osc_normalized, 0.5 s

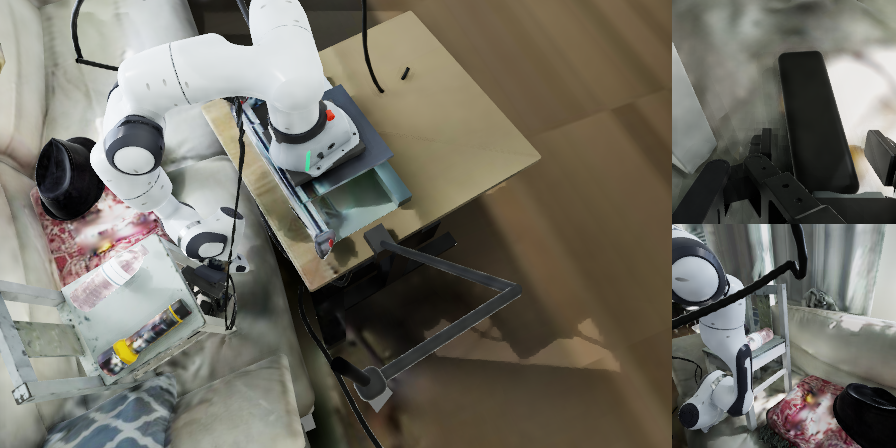R 431 128 -20, 63 38 -68, 53 -85 1, 67. Camera 243 591 1358, -20 -34 -92, -86 51 0

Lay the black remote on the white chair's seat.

[0.000, 0.000, 0.008, -0.001, 0.000, -0.002, 0.11]
